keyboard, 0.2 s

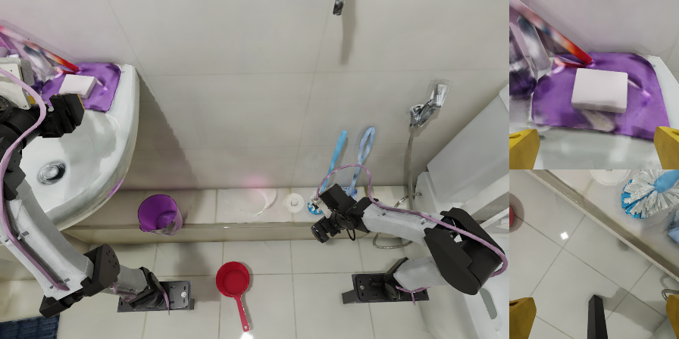R 236 947 296, -12 97 21, 79 -3 61, 90. L -396 427 377, -3 42 91, 100 -1 4, 77. Camera 1185, -1 88 47, 100 1 0

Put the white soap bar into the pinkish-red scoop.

R> a1 L> x1
